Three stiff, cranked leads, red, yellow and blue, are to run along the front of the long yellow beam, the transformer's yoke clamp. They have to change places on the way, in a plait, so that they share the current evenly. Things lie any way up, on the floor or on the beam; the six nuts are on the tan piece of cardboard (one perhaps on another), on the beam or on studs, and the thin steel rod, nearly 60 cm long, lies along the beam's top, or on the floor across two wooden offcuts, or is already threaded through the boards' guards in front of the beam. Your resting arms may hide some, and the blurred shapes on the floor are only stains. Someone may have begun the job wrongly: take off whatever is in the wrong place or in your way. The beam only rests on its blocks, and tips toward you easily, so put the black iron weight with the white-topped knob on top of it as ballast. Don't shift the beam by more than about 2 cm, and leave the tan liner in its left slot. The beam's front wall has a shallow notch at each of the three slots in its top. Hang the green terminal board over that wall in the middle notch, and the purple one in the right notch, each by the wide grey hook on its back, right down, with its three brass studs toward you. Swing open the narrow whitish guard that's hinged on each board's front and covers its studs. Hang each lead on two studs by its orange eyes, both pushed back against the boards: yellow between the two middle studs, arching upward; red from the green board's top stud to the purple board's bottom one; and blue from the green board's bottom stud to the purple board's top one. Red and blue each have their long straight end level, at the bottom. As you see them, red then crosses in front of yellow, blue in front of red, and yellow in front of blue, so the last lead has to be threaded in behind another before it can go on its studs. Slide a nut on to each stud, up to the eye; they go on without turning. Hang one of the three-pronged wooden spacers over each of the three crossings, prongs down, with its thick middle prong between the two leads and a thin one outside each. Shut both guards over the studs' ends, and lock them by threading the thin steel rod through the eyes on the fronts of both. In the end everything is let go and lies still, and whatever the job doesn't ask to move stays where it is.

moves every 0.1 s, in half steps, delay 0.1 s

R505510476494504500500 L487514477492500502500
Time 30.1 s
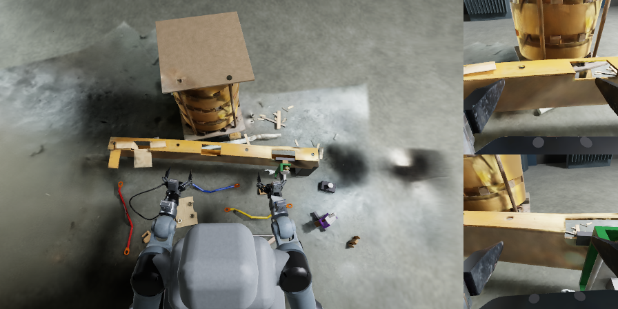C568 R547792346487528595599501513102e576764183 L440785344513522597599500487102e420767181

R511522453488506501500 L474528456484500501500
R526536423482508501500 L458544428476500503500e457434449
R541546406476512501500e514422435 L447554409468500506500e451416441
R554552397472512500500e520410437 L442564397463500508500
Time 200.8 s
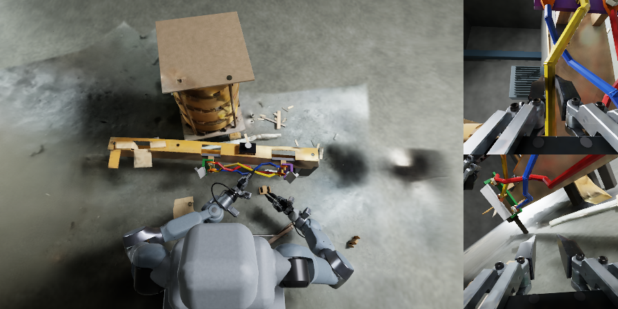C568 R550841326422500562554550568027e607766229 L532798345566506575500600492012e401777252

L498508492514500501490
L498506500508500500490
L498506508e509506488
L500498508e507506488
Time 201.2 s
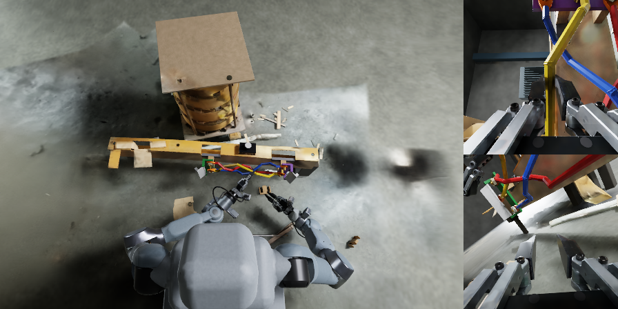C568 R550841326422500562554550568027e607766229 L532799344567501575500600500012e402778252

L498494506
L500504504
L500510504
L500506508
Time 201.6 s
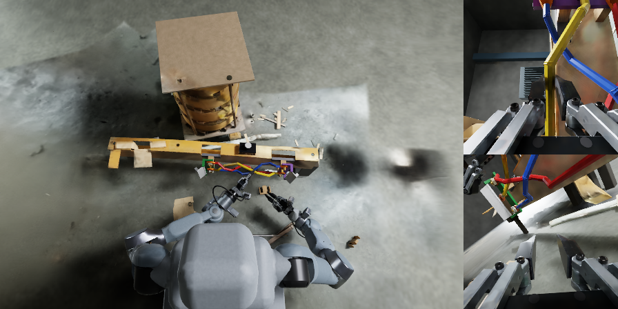C568 R550841326422500562554550568027e607766229 L532799345566500575500600500012e403779251

L499498510
L497500516
L497500518
L499500516
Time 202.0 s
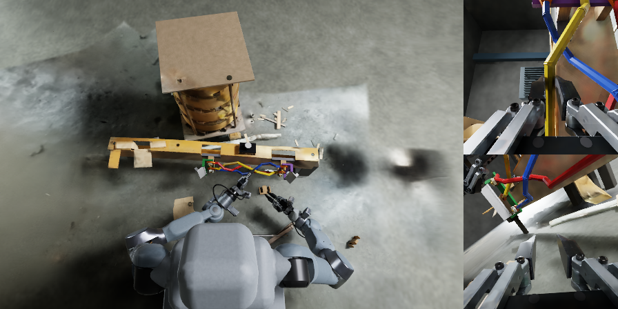C568 R550841326422500562554550568027e607766229 L532800347567500575500600500012e403779251

L499500514
L499500516
L499500516
L499500510
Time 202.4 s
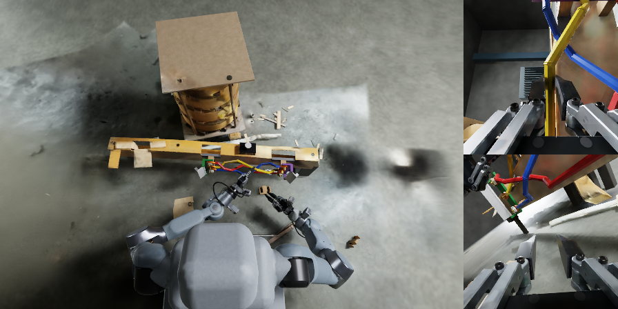C568 R550841326422500562554550568027e607766229 L532800350567500575500600500012e404779253

L498500506
L498500506
L498500506
L498500504
L498500504
L498500504
L498500504
L498500504
L498500504
L498500504
L498500504
L498500504
L498500504500498500524
L498500502500498500524
L500500498500500500519
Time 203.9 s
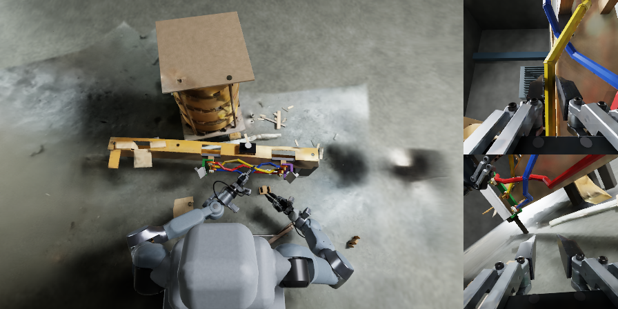C568 R550841326422500562554550568027e607766229 L532799351566500575500600500022e405779253

L502502494500502500506
L502502494
hold
L491500487
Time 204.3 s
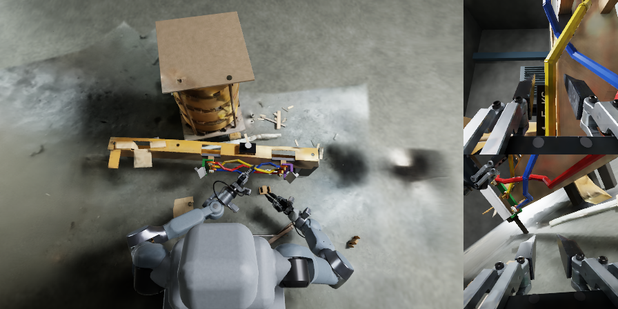C568 R550841326422500562554550568027e607766229 L532799351566500575500600500035e405779253

L481500479
L472502464
L465500454
L474502462
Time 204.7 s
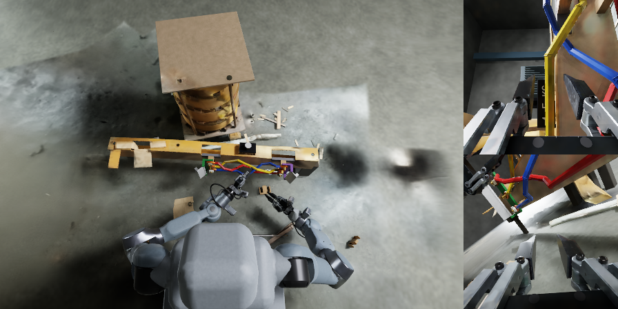C568 R550841326422500562554550568027e607766229 L528799346566500575500600500035e400777250

L485500477
L473512478492498502500
L455530473484496505500
L430548462471492508507
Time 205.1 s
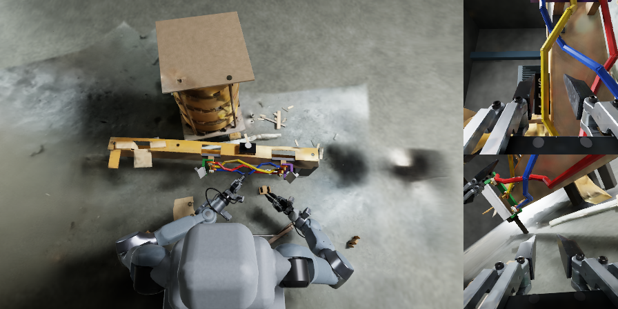C568 R550841326422500562554550568027e607766229 L522802341566504575499600496035e394774245

L412556455465490510507
L403562446461490512505e439452440
L401564444459488512500e443450443
L399562444457488512500
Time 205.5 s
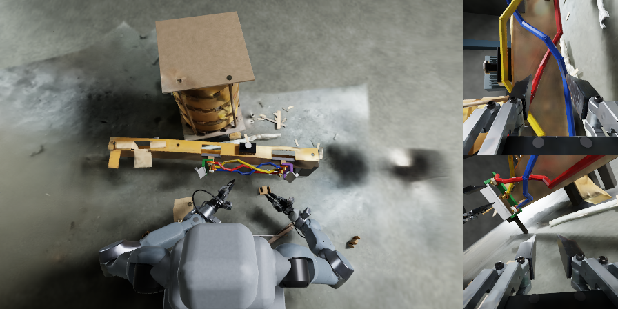C568 R550841326422500562554550568027e607766229 L503815332559530575492595469041e382766237

L399562446457488512500
L399560448457488512500
L401564446455488513500
L399564448455488513500e467450480
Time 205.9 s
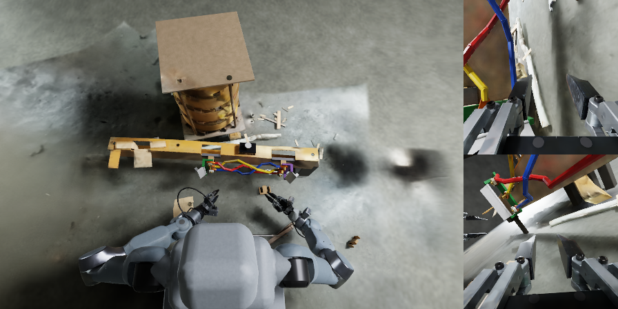C568 R550841326422500562554550568027e607766229 L482830321548558565488578439041e372754231

L399562450457488514500e473456482
L397564450457488514500
L395566452457488514500
L393568452457488516500
